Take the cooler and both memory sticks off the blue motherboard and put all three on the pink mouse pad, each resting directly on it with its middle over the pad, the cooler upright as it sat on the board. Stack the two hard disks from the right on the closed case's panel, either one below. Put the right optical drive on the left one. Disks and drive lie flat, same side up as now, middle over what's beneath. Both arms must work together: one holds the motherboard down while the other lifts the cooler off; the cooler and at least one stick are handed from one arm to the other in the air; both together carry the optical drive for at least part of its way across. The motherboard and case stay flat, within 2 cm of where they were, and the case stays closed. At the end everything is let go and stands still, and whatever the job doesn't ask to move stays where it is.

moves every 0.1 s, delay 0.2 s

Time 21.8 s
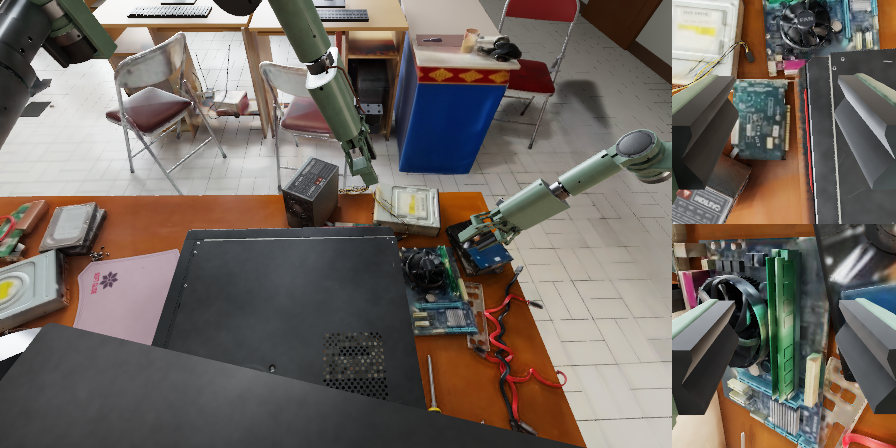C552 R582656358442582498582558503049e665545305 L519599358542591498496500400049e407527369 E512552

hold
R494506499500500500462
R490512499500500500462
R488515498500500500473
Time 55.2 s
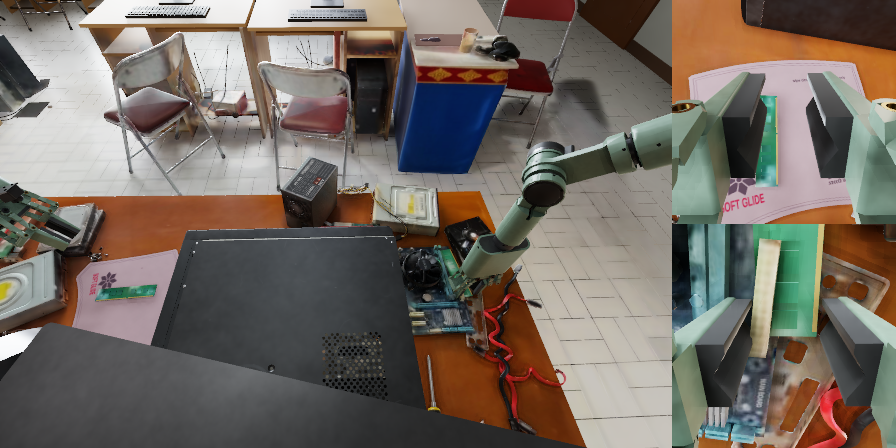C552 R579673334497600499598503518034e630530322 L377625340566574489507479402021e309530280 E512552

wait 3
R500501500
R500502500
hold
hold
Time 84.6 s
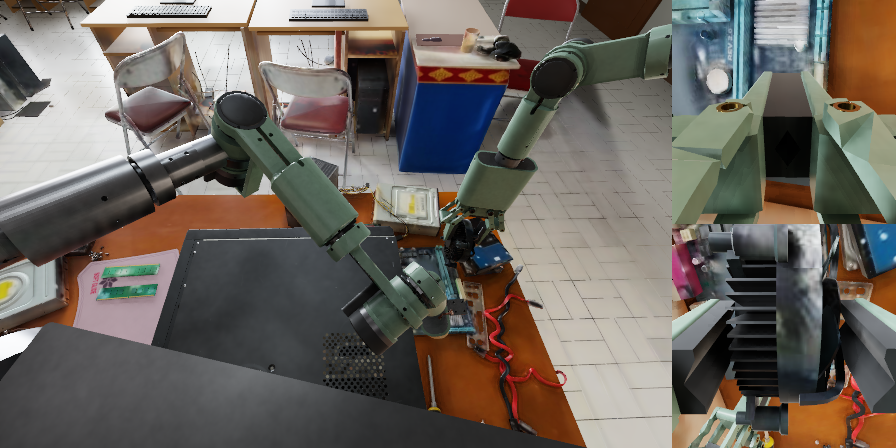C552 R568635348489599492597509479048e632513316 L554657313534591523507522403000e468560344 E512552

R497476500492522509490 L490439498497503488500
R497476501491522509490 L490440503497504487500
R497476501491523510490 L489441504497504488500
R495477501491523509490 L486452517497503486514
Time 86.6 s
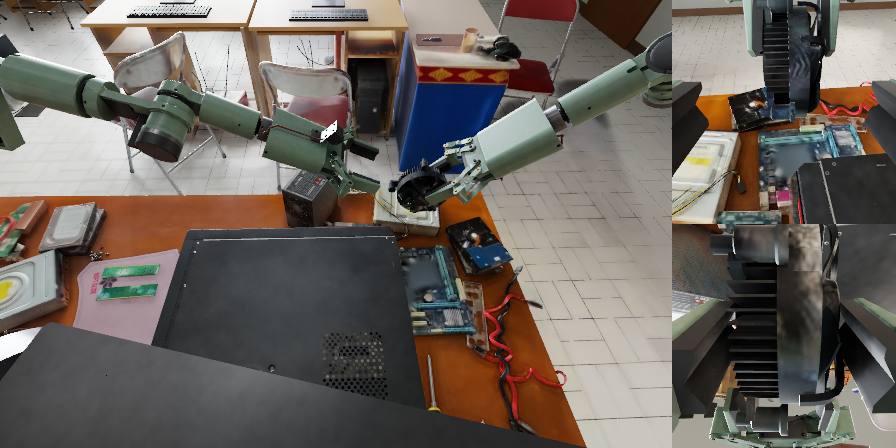C552 R543604353430571505492500400048e659517304 L523597355592538493493499400073e369557363 E512552

L520510496
L523512495
L523511495
L521510496
L520509498
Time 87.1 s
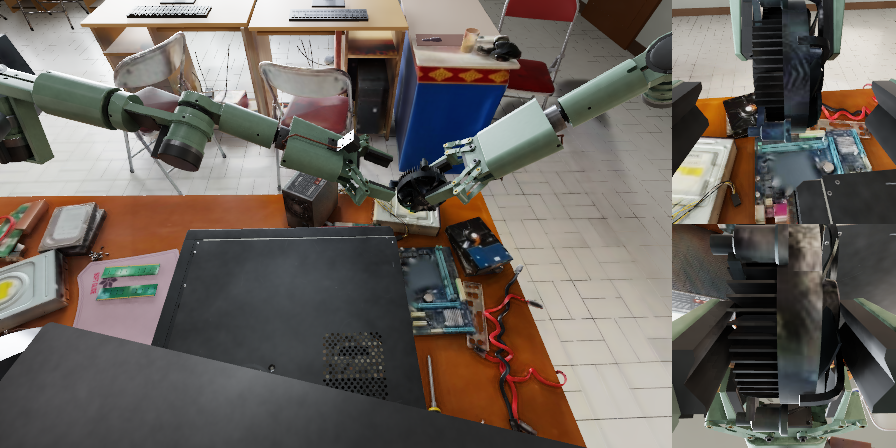C552 R543604353430571505492500400048e659517304 L532602354592538493493499400073e376564364 E512552

L513505499
L507503499
L503502499500500500460
L501500499500500500460
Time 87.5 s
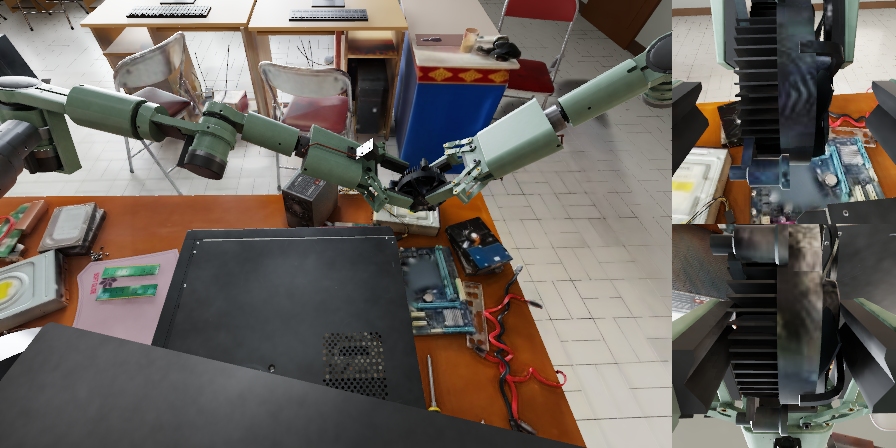C552 R543604353430571505492500400048e659517304 L538604353592538493492499400073e382569365 E512552

L500500500500500500460
L500500500500500500460
L500500500500500500460
L500500500500500500460
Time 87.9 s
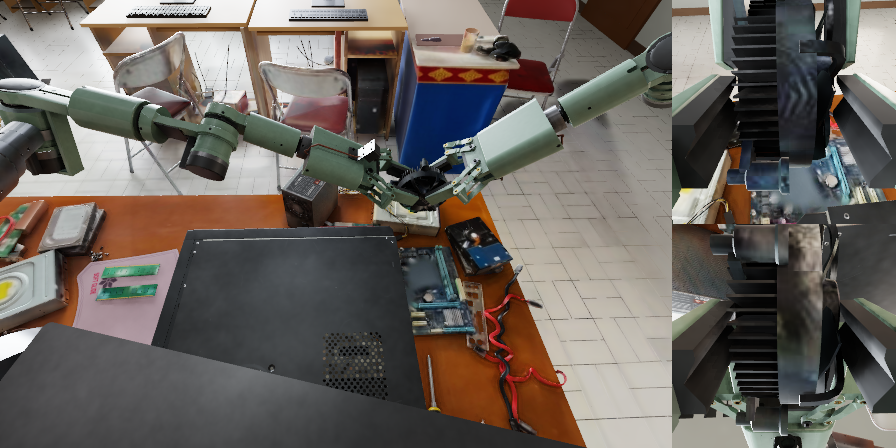C552 R543604353430571505492500400048e659517304 L538604353592538493493499400048e382569365 E512552

hold
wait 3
R500500500500500500528
R500500500500500500528
R500500499500500500526
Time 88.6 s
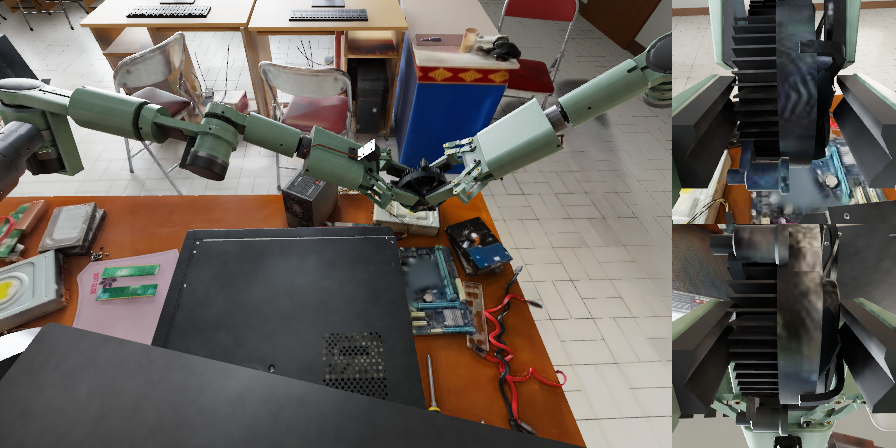C552 R543604353430571505492500400048e659517304 L538604353592538493493499400048e382569365 E512552

R500500500500500500510
hold
hold
hold
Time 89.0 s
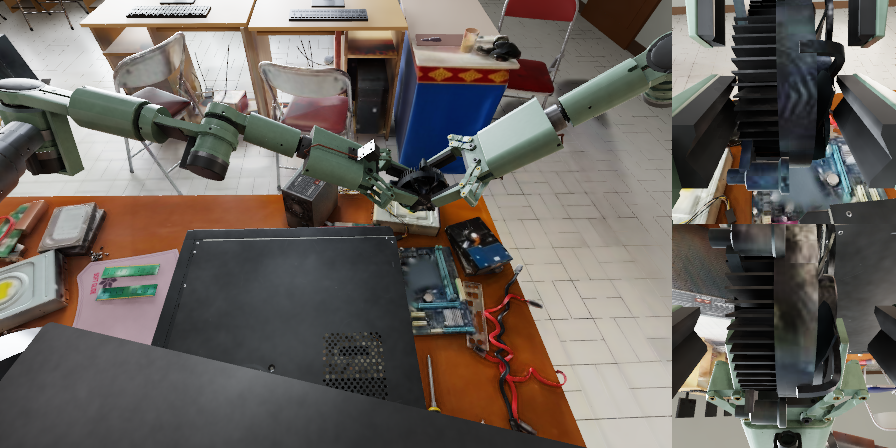C552 R543604353430571506492500400074e660517303 L538605353592538493493499400048e382569365 E512552

hold
R506494499
R511489499
R518483500 L497500500
R523479500e518501486 L493501500499501501490
R522489502500499495500e509500492 L472502498495503508490e487436508
R521501506501497491500 L452502497492504514490
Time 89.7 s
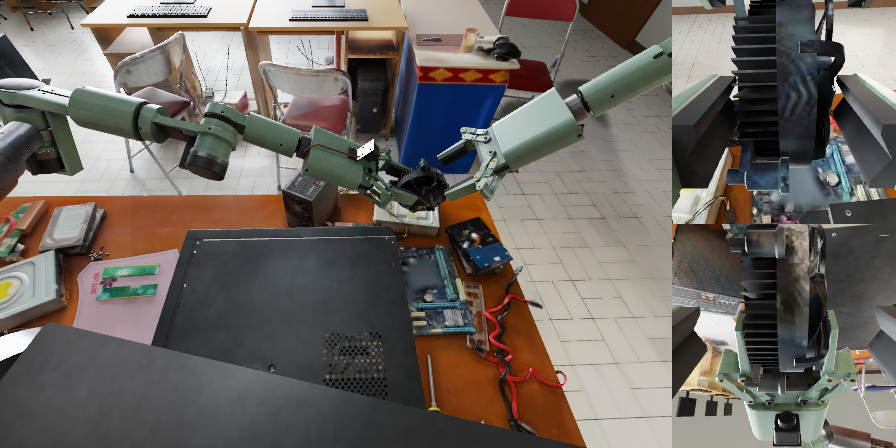C552 R550596352429571506492500400074e662515300 L537606353592539492492498400048e382559366 E512552

R518508507502496490500 L440496499491504515490
R517511507502497489500 L432495499489503516490e542334472
R517510506501497488500 L423494496489506517490e537367463
R517511507501497489500 L408495487488509520490e524395458
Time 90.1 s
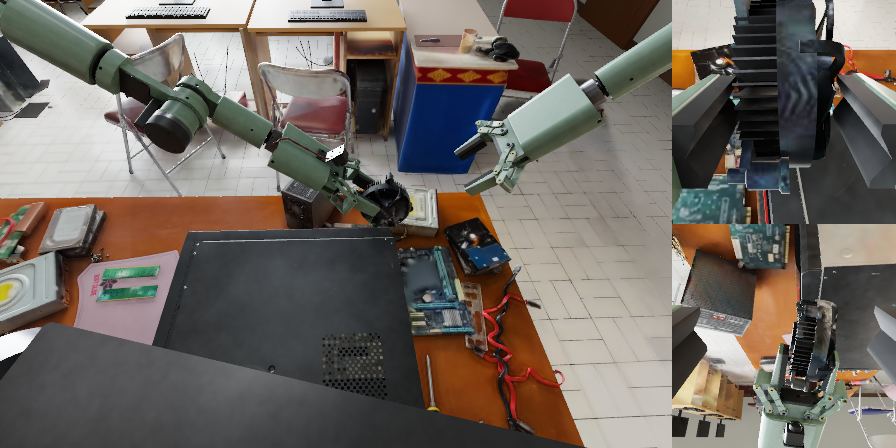C552 R558600355440580504496502400074e661513300 L518608350583553483490484402048e384519363 E512552

R517511508501497489500 L405494481489508520490e510423461
R517512507501497488500 L421495482493507516490e502454471
R517512507502496488500 L433497483493506513490
R517512507502496489500 L434499483492505512490
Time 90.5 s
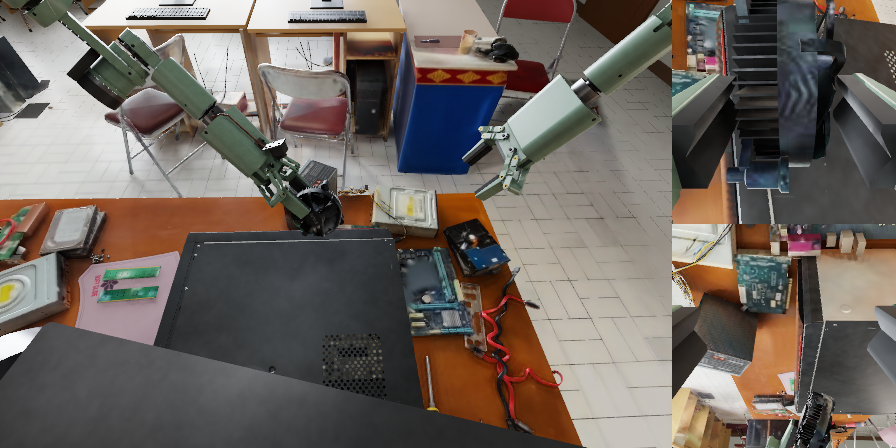C552 R567605361455589502502504400074e657507307 L484607347565568466487465407048e393485353 E512552

R517512507501497489500 L434498482492504512490
R517512507501497488500 L434499481493504513490
R516512507501497488500 L434499480493504512490
R516512507501497489500 L434499480492504512490
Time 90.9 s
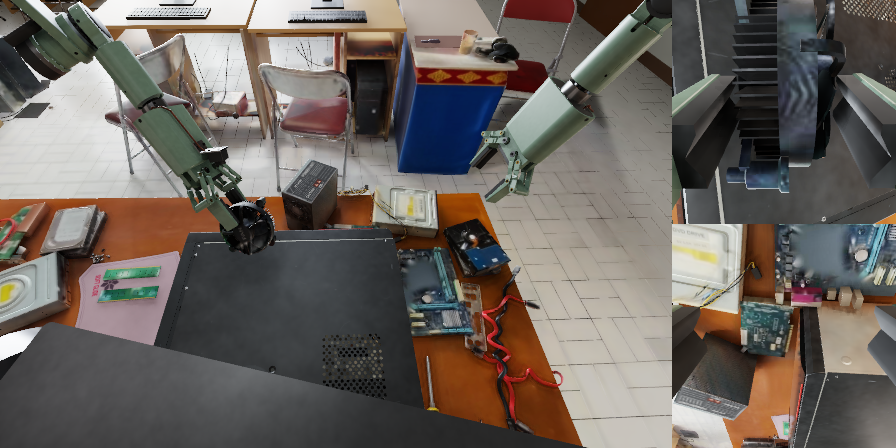C552 R575610364471596502508505400074e649504310 L456606338548574453488452413048e393477347 E512552

R513513506501496489500 L434500479492504512490
R511514504501496488500 L435500478493504512490
R509515503502497488500 L437502477493504512490
R507515503502497489500 L438505477493504512490
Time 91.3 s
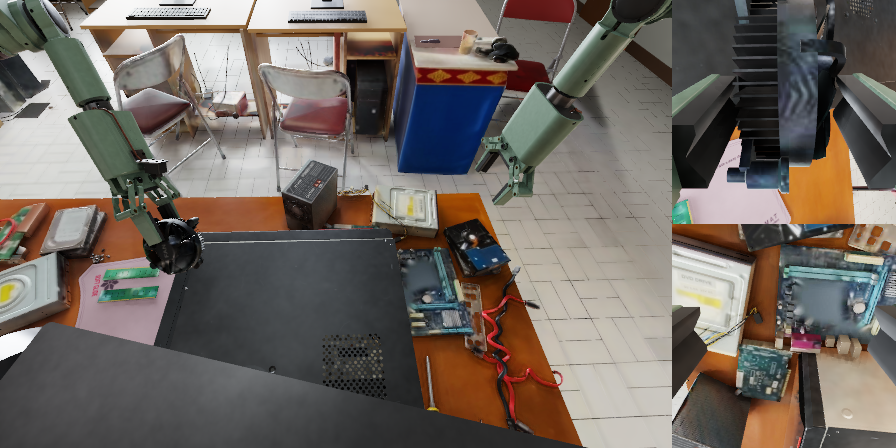C552 R581616367488599503514504401074e640503314 L427607328532575442493440420048e394474345 E512552

R506515502501496489500 L443515474493504511490e497512513
R507515502501496488500 L447523472493503510490e495520519
R507516502501497488500 L450527472494503509490
R507516503501497488500 L451528471494503509490
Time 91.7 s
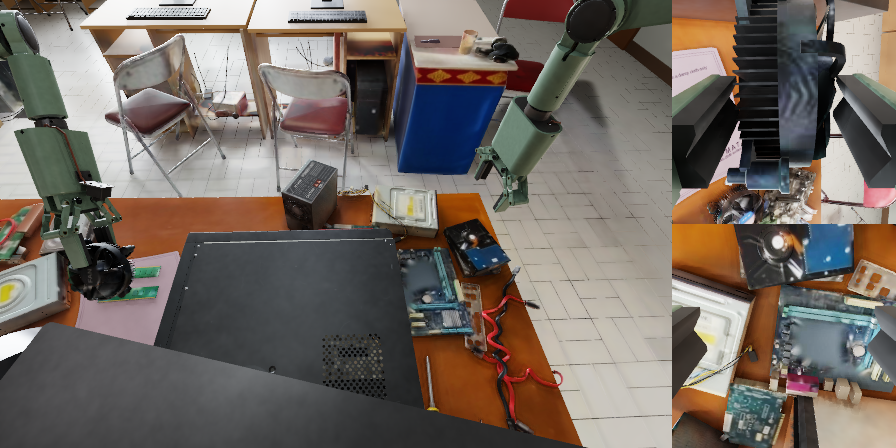C552 R584623368506600505520504402074e629502318 L402613318515573433500432426048e394479349 E512552

R507515503501496488500 L466538478495502507490
R507515502501496489500 L480547485496501505490
R506516502501497489500 L493555492498500502490
R507516502501497488500 L503561497
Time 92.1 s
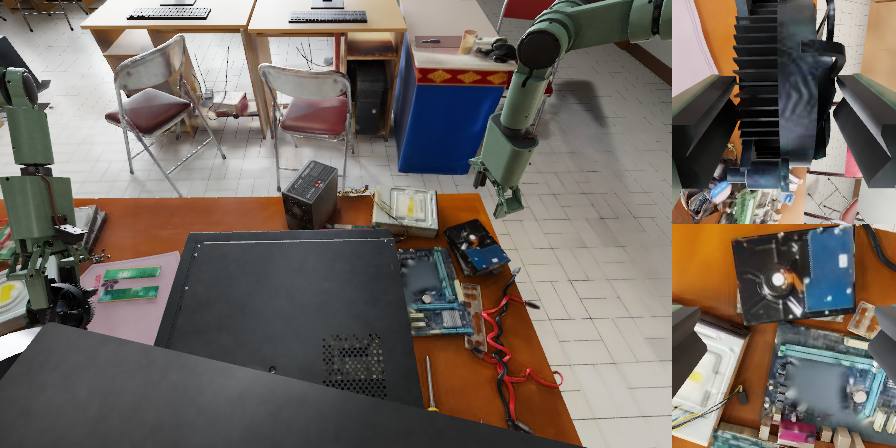C552 R587630369523597507525502403074e616505321 L387629308506569427504427432048e392494360 E512552

R504509501501497493500 L503536498
R500502500 L500508497
Le505500501
hold
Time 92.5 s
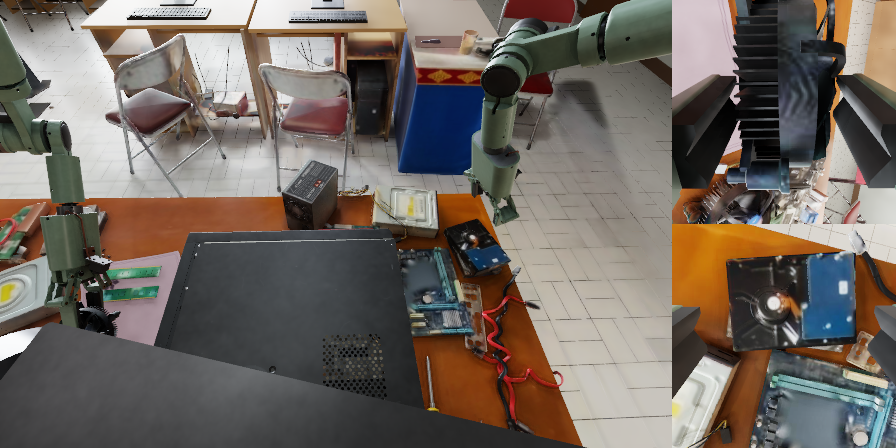C552 R589634369533594509528499404074e609508323 L387645308506569427505427432048e390509367 E512552

hold
hold
hold
hold
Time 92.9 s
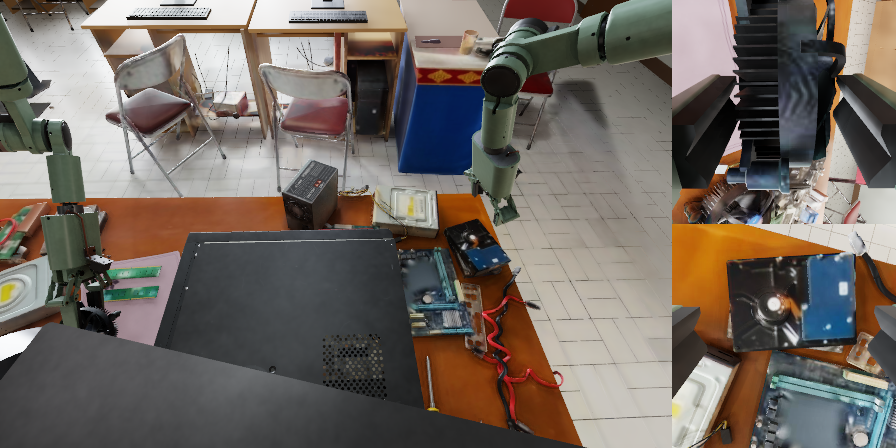C552 R589634369533594509528500404074e609509323 L387645309506569428505427431048e391510368 E512552

R491518496499502504496 L500514500
R481536491498503507500 L500527500
R478543488497503508491 L500530499
R477543488497503509493 L499529499
R480541489498502508491 L499522498
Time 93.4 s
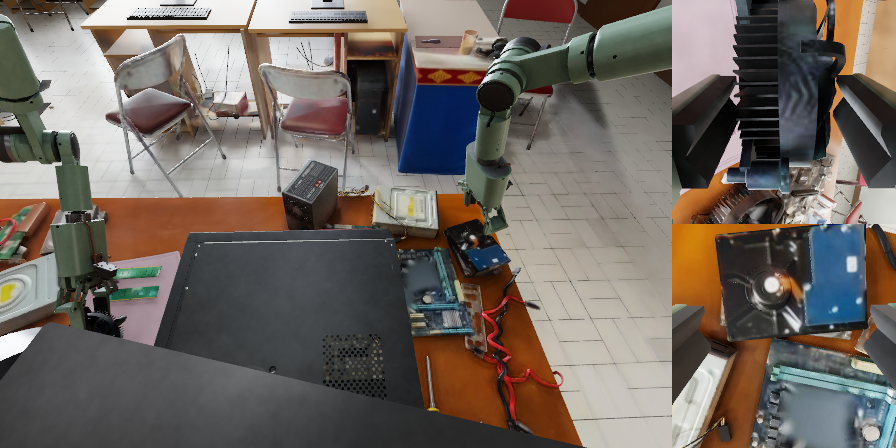C552 R585644368527596507525500403070e609514325 L388652308505569427505427432048e391516369 E512552

R482540490498502507495 L499515498
R490534494499502504500 L500510500
R498528497 L500508500
R502525499 L500504500
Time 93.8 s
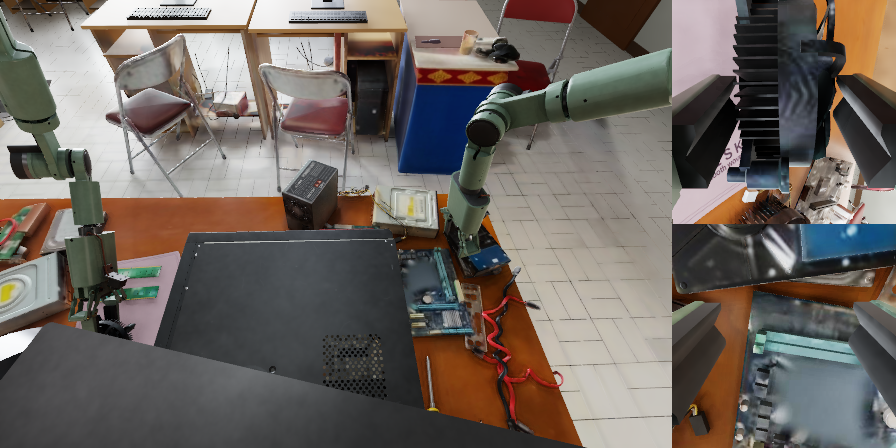C552 R576663363516599503521500402060e610526328 L387661308506568427505427432048e390525372 E512552

R503523500
R504518500
R505515500
R507511501 L500501501501501500528
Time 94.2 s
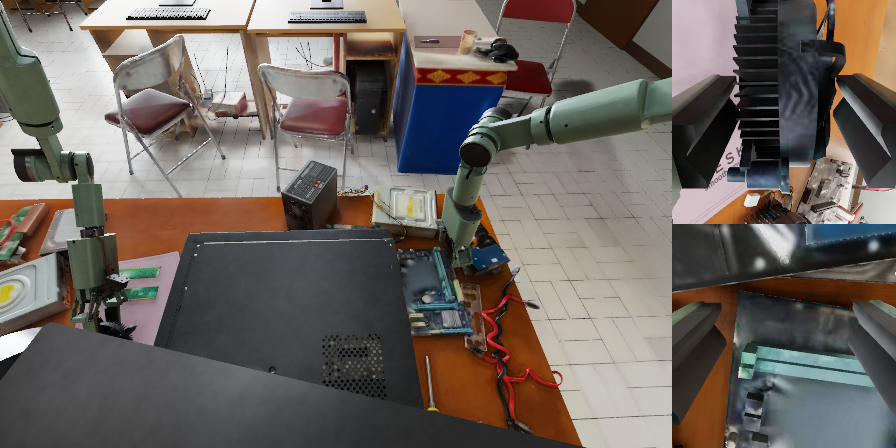C552 R577672363515599503520500402060e609534329 L387661308506568427505426433048e390526372 E512552

R509507502 L500501501501501500528
R511503505499502500500 L499503503500500500526
R513501506499504500500 L500502503500500500510
R513501507500506500500 L500504506
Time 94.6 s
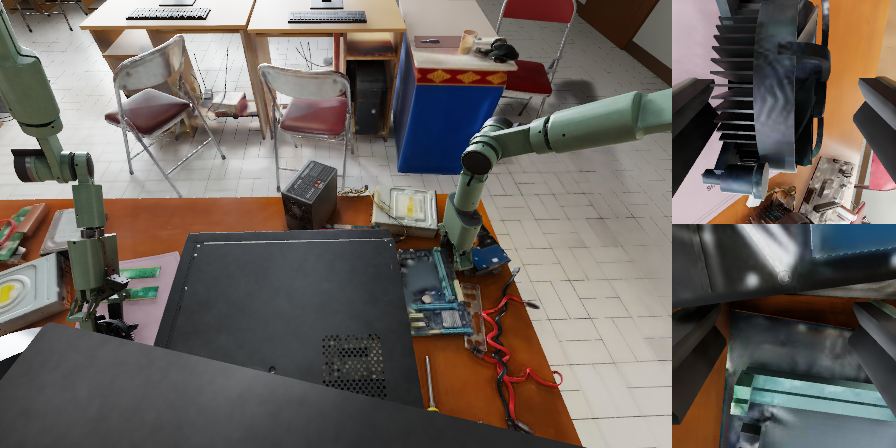C552 R580675365515599503520500402060e611537330 L387662308505568427505427432073e390527372 E512552

R513501509500506500500 L499506510
R513501509500506500500 L498507511
R513501508500506500500 L499507511
R513501508500507500500 L499508512
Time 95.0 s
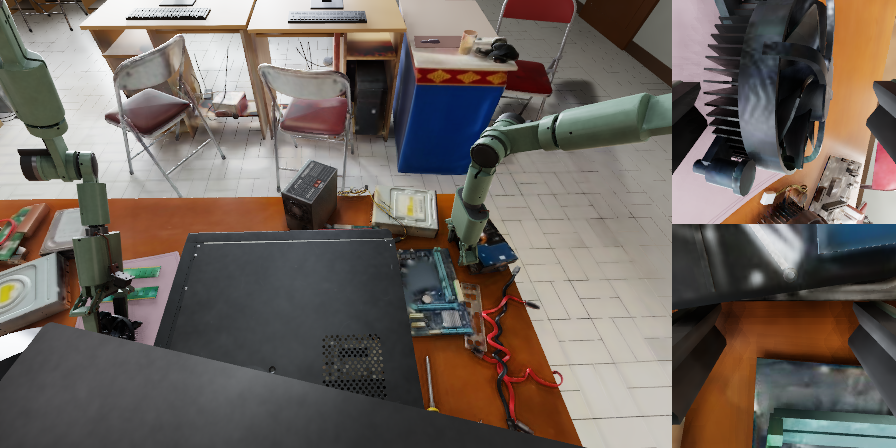C552 R586675368515599501511500401060e614539329 L387664312505568427505427432074e391529372 E512552

R513501509500507500500 L499508512
R513501509500506500500 L499503511
R513500508500506500500 L499499512
R513500508500506500500 L499493513
